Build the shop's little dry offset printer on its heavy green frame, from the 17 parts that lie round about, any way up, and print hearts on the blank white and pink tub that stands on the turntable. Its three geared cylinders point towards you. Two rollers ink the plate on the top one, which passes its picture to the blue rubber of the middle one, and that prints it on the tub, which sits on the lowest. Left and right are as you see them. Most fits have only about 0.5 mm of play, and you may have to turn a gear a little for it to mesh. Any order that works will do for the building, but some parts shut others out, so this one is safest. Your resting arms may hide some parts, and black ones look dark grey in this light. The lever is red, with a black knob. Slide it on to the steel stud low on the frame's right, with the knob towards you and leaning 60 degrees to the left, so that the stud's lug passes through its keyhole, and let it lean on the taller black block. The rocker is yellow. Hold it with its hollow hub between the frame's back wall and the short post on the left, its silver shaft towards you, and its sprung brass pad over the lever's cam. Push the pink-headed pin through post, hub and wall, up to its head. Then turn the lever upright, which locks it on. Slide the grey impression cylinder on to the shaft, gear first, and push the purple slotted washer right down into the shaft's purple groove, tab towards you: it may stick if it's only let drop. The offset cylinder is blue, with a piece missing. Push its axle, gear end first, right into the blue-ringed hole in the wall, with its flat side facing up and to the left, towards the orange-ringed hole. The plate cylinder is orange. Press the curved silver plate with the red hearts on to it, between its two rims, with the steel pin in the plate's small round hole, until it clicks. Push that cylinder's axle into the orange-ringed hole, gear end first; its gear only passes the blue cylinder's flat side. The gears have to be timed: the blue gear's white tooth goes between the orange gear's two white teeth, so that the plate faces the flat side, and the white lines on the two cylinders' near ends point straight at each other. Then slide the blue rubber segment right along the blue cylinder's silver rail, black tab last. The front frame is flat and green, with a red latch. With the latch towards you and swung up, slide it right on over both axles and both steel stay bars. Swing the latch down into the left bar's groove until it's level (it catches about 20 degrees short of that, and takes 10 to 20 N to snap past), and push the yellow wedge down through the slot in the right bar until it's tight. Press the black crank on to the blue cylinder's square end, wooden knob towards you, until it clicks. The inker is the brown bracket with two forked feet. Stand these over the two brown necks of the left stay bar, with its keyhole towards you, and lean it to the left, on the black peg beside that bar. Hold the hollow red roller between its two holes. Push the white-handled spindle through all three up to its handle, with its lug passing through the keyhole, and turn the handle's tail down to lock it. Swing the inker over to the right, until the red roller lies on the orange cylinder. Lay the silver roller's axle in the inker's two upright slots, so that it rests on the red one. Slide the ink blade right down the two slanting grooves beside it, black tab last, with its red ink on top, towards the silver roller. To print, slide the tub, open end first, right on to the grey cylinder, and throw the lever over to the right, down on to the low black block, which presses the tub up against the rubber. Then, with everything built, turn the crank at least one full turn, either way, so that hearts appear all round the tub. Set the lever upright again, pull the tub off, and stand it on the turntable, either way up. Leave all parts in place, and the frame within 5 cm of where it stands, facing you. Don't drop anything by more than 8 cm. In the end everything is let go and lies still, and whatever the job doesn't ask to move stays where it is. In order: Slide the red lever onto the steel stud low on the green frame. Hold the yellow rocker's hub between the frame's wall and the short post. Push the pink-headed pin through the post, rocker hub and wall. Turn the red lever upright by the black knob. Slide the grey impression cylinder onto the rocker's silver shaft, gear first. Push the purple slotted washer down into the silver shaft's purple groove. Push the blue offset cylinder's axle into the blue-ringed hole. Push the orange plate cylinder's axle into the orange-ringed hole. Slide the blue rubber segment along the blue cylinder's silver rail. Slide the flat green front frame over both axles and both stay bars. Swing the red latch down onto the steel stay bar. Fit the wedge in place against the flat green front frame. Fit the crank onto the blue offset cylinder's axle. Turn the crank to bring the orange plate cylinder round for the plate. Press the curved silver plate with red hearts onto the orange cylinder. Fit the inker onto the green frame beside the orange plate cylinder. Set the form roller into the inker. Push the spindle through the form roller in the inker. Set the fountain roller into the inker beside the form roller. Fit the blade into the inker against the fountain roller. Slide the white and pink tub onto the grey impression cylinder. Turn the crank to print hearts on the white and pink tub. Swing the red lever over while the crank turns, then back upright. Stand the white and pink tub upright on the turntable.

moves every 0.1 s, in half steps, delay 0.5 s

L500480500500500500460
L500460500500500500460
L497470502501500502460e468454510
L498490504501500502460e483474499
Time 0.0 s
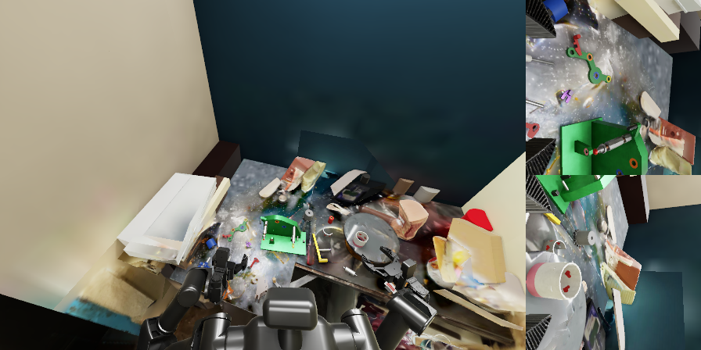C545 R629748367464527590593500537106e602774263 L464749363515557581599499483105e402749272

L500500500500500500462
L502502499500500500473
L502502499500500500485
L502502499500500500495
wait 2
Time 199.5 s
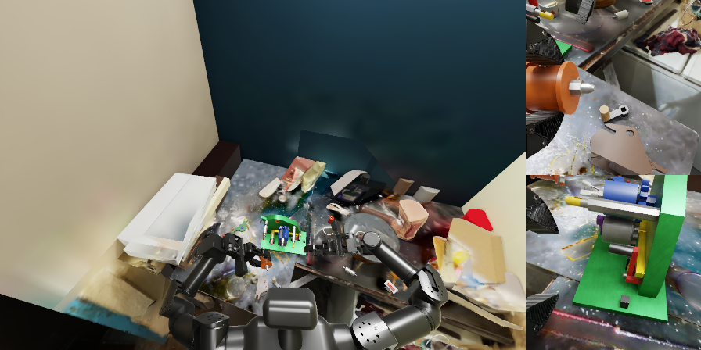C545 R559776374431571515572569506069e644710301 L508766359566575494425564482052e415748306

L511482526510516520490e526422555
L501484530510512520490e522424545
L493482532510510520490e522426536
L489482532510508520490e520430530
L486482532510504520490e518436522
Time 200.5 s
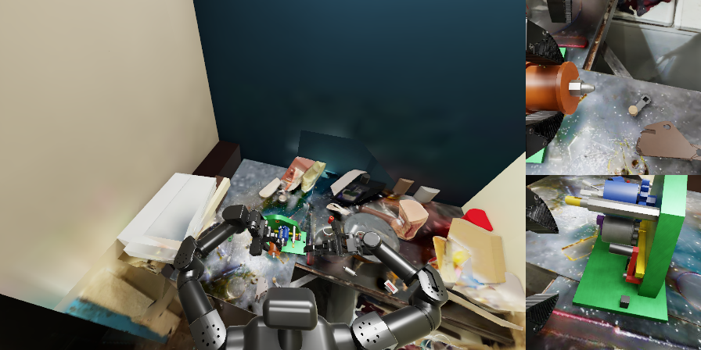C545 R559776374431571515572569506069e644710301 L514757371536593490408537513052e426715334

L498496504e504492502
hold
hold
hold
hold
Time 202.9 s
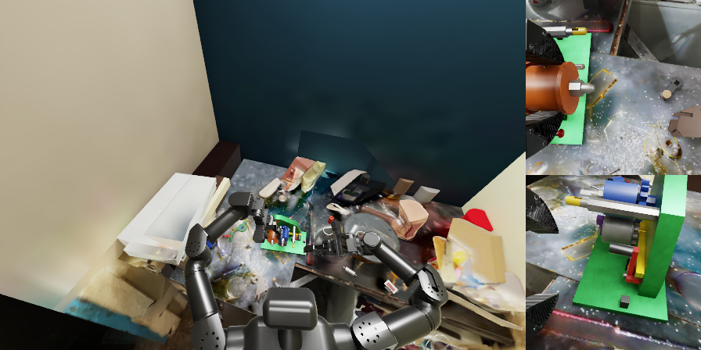C545 R559776374431571515572569506069e644710301 L514756386529596495406529515052e438703340

L503508505
L504506502
L504506502
L503508505
L503508505
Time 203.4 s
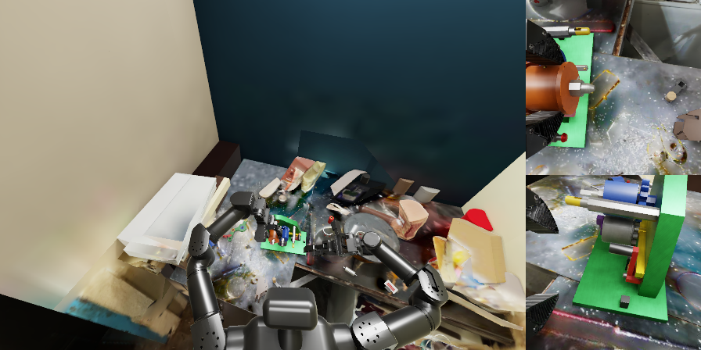C545 R559776374431571515572569506069e644710301 L515757387529596495406529515052e440704341

L504506502
L504506502
L504506502
L503508505
L502506503
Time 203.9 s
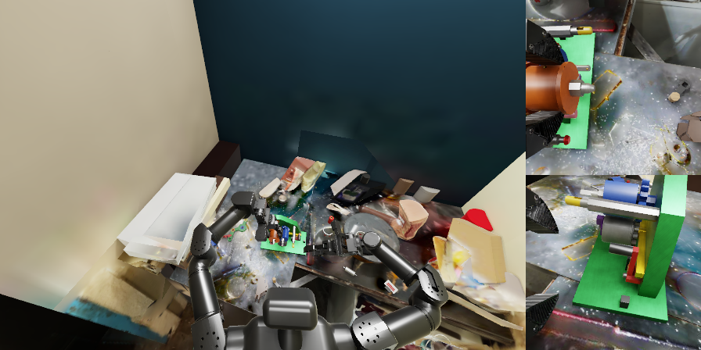C545 R559776374431571515572569506069e644710301 L516758388528596495406529515052e442704341

L501504502
hold
hold
hold
L502502499501500502490
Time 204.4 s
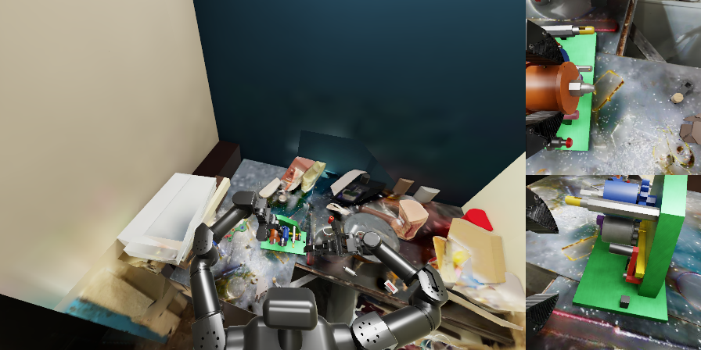C545 R559776374431571515572569506069e644710301 L517759389528596495405529515052e443705341

L502502499504500502490
L503500501
L500498504
L500498507
L501498506
L501498506
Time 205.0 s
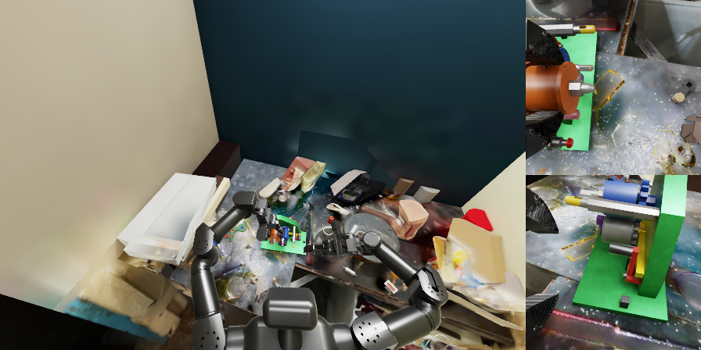C545 R559776374431571515572569506069e644710301 L517760389527596496405528516052e444705342

L501498509
L501498509
L500498507
L500498507503498501490
L500498507
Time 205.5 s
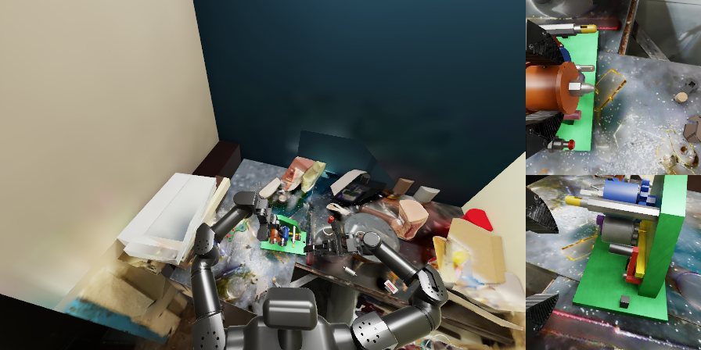C545 R559776374431571515572569506069e644710301 L517760390527596496405528516052e444705342

L501498506
L501498509
L501498509
L501498509
L501498509
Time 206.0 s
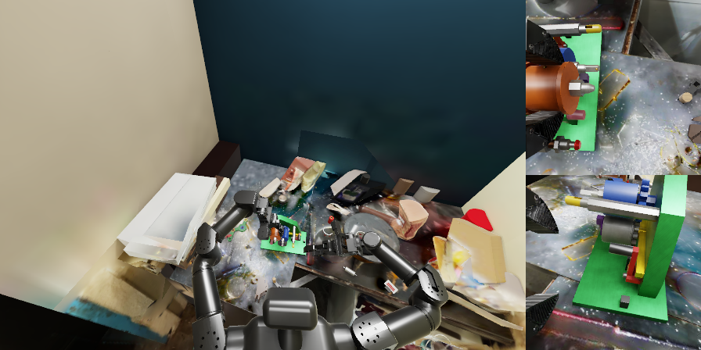C545 R559776374431571515572569506069e644710301 L518760392527596497405527515052e446705342

L501496509
L501496509
L499498505
L499498505
L500498507
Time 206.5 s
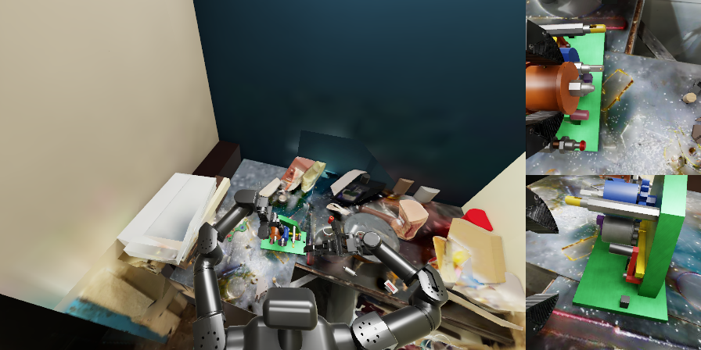C545 R559776374431571515572569506069e644710301 L518760393527596497405528515052e448705343

L500498507
L500498507
L500498507
L500498507
L500498507
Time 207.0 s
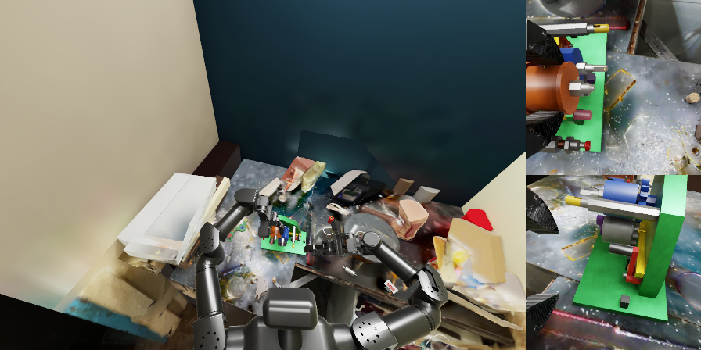C545 R559776374431571515572569506069e644710301 L518760395528596497405528515052e450704343

L500498507
L500498507
L500498507
L501498509
L501496509
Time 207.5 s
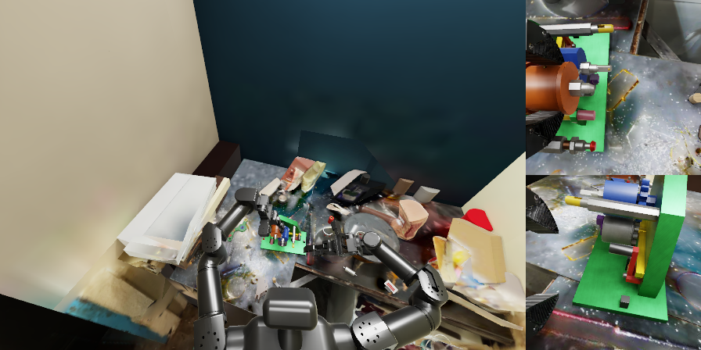C545 R559776374431571515572569506069e644710301 L518760396528596497405528515052e453704343

L500500500
L500500500
hold
hold
hold
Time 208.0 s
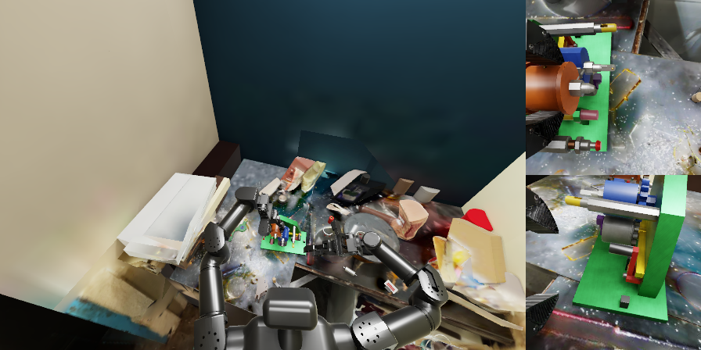C545 R559776374431571515572569506069e644710301 L518760397527596497405527516052e455704344

L500500500500502500522
L500500500500502500522
L500500500500500500519
L498500501500500500508
hold
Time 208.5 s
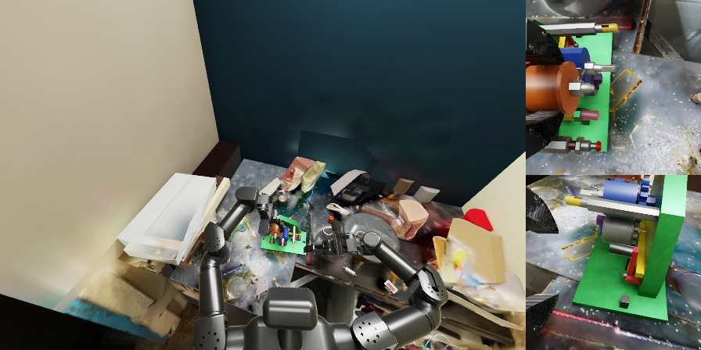C545 R559776374431571515572569506069e644710301 L518760397527596497405527515052e455704344

hold
hold
hold
hold
hold
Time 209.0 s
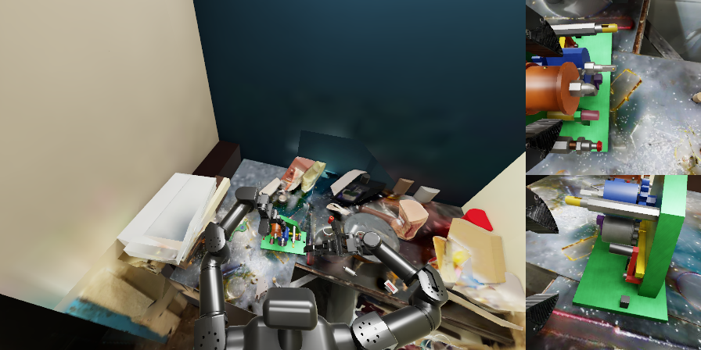C545 R559776374431571515572569506069e644710301 L518760398528596497405528516072e455704344

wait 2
L496480500
L490460499
L498436485
L507424468
L507450477501500502463
L500486493501500502463e493482497
L496504500500500500471
L496502500500500500488
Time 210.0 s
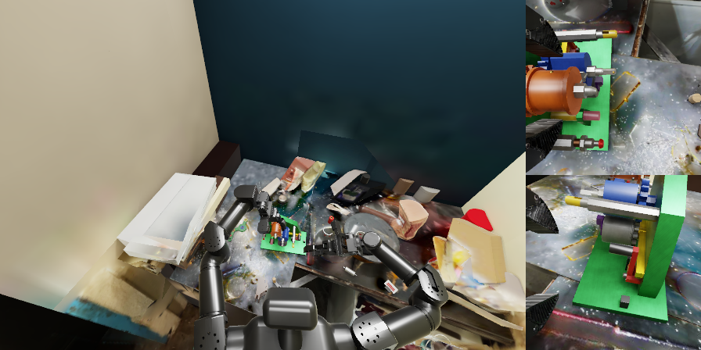C545 R559776374431571515572569506069e644710301 L518753396528596497405528515072e454701343

hold
hold
hold
hold
hold
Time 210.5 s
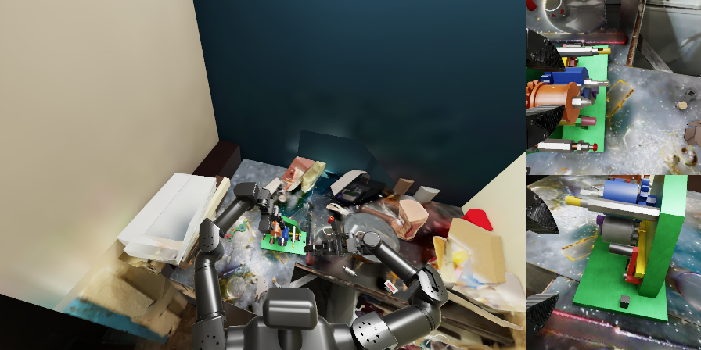C545 R559776374431571515572569506069e644710301 L519746393528596497405528516036e450697343

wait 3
L505490501496494489500e490504499
L520458509484480458500e462516495
L520410530473462423500e431530485
L493364562470448404500e408538475
L450340588474444402500e405538466
L424352587482450415500e421532466
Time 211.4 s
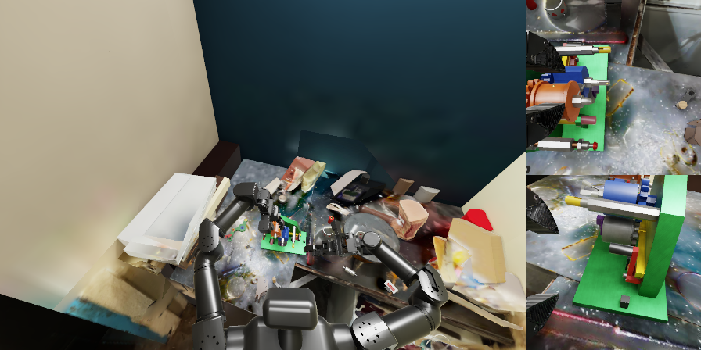C545 R559776374431571515572569506069e644710301 L520745393531595496406531514035e446698342

L432406562490466448500e448522475
L469466523496488481500e482510490
L498494501
hold
hold
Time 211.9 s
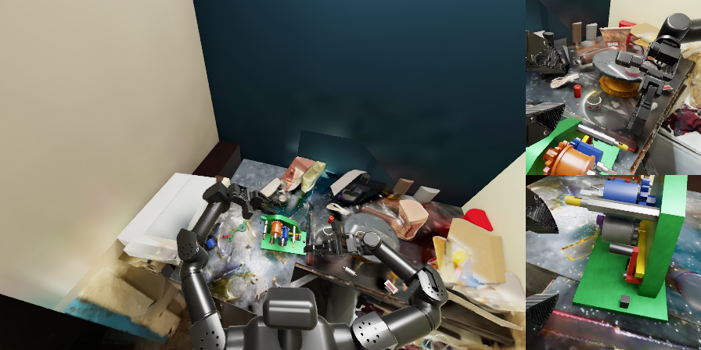C545 R559776374431571515572569506069e644710301 L515711409590543507461587471035e431704337

hold
L504500500499500498500e501504502
L512496500498500492500e503508501
L521492499496500486500e503514501
L531486500492498479500e502522499
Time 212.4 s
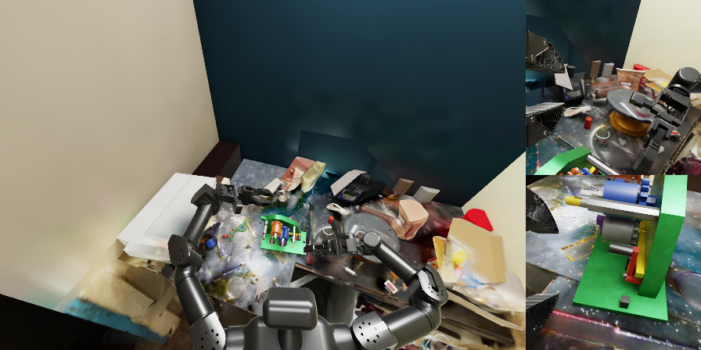C545 R559776374431571515572569506069e644710301 L511706412593535512470590467035e426706335

L538480501488496472500e502530499
L540476501485496467500e502538496
L538474505482494462500e504544495
L535470512479490457500e503550493
L526470517477488453500e503554489
L516472523475486450500e504558488
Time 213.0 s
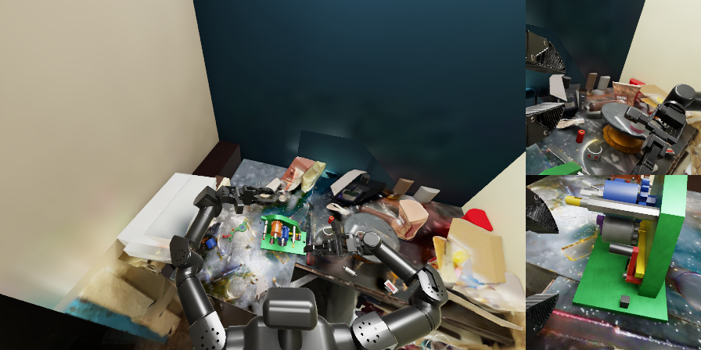C545 R559776374431571515572569506069e644710301 L517703413597521512485591462035e426711334

L505480532469482448500e506562483
L490490538466480448500e506566478
L475500543465476449500e505568474
L460516550461472451500e504570467
L448532550460470452500e504570463
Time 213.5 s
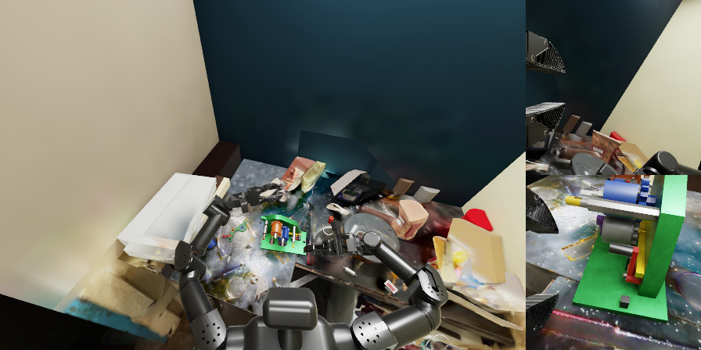C545 R559776374431571515572569506069e644710301 L523694418596484522526580446035e427723332

L436552550456468454500e505570457
L428574543454464458500e504568451
L417592533453462460500e502566445
L413608522453462465500e504564440
L409624508452462470500e504560437
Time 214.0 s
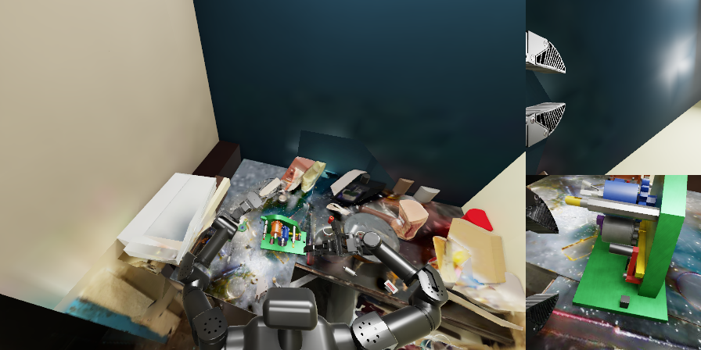C545 R559776374431571515572569506069e644710301 L514694432571456555570537439035e428740325

L408632490452462475500e501556432
L406638472454460481500e502550429
L408638455452462487500e501546427
L410636439454464490500e503540426
L411626425456464493500e503534426
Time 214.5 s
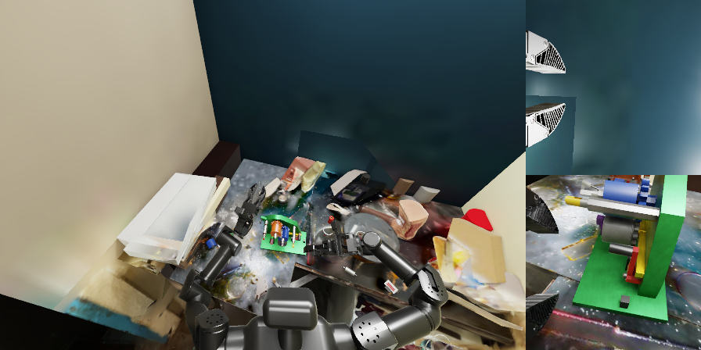C545 R559776374431571515572569506069e644710301 L492719441531471591592487464035e428755311

L415620413459466497500e503528426
L419606404462468502500e501524427
L423596399463470504500e500518430
L430580398466472506500e500514434
L434564397470476509500e501510439
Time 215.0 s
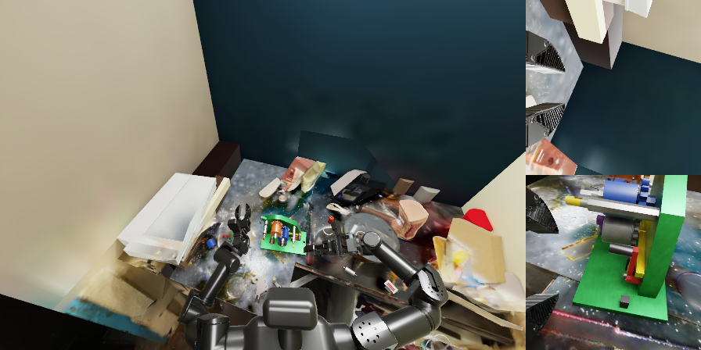C545 R559776374431571515572569506069e644710301 L467755429494511599595470509035e429766293

L442552402473478509500e500506442
L446542409476480510500e501504448
L455532420480484510500e501502455
L462522432484486508500e500500461
L472516445488490507500e500500469
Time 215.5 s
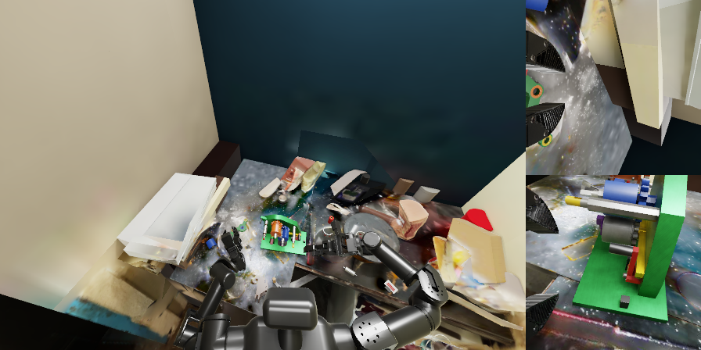C545 R559776374431571515572569506069e644710301 L447779403467540585589483543035e429771277

L479508461491494505500e500500477
L487504475495496503500e502500487
L495500491e501500495
hold
hold
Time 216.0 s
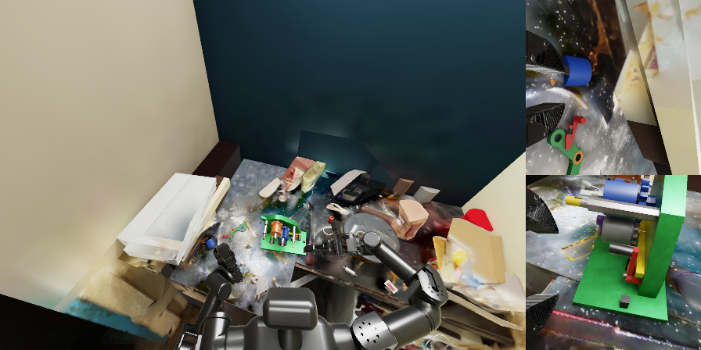C545 R559776374431571515572569506069e644710301 L435787384452551571582498557035e429772267

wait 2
L492506507
L486510515
L482512517
L482508517e518508503
L488506512e522510498
L492506510
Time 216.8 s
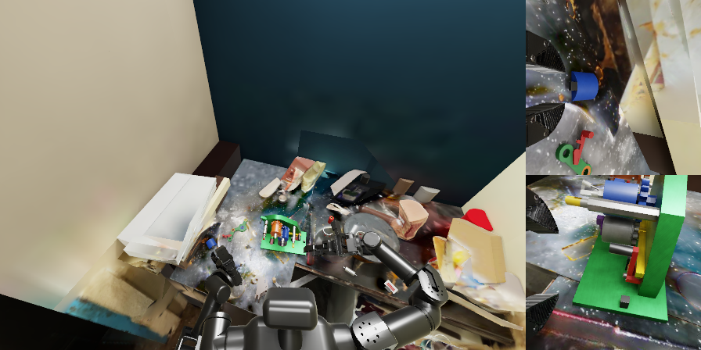C545 R559776374431571515572569506069e644710301 L433788381450552569581501558035e429772264

L489506513
L489508513
L489506513
L489504513e514506501
L490504511e516506500
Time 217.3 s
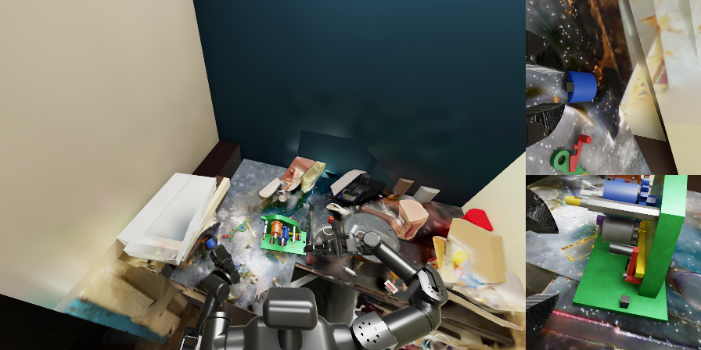C545 R559776374431571515572569506069e644710301 L430790385450552569581501558035e431773265

L493506509502500499500
L492504510
L492504507
L492502507
L492502507
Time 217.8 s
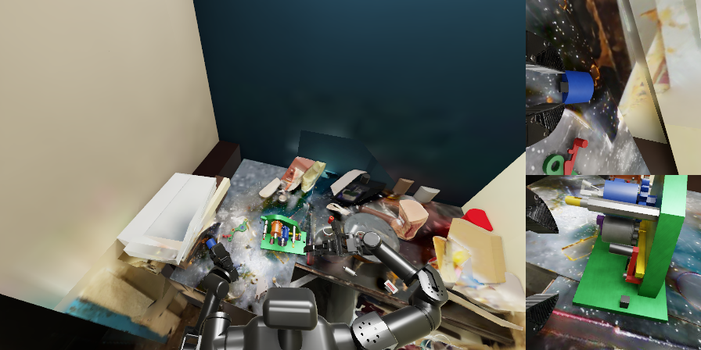C545 R559776374431571515572569506069e644710301 L428792387450552569581501558035e432773266

L492500507
L492500507
L493500509
L492502507e507504503
L494502506
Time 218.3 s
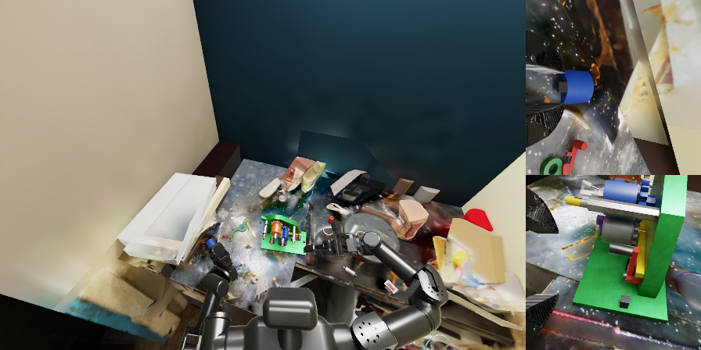C545 R559776374431571515572569506069e644710301 L427794389450552570581500558035e433774267

L496504505
L495502508
L495502508
L495502508
L496500505
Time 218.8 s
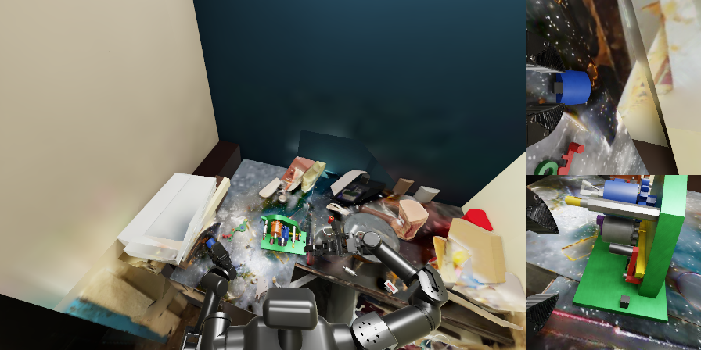C545 R559776374431571515572569506069e644710301 L426794390450551570581500558035e433774267

L498498504
hold
hold
hold
hold
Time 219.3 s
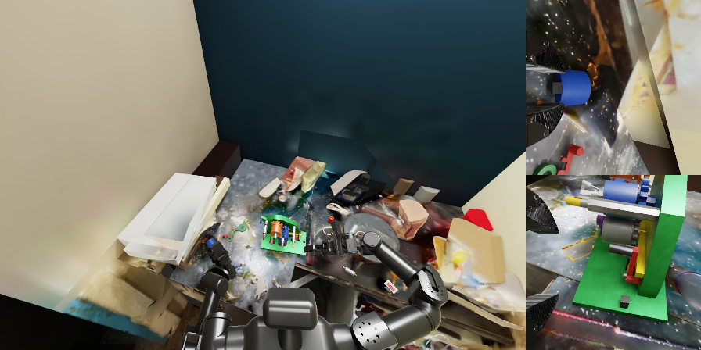C545 R559776374431571515572569506069e644710301 L425795391450552570581500558035e434774268

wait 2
L498500501502498499465
L500500500502498499465
L502502499499500498476
L502502499499500498488
L502502499500500500488
L503502498500500500488
hold
L503502498
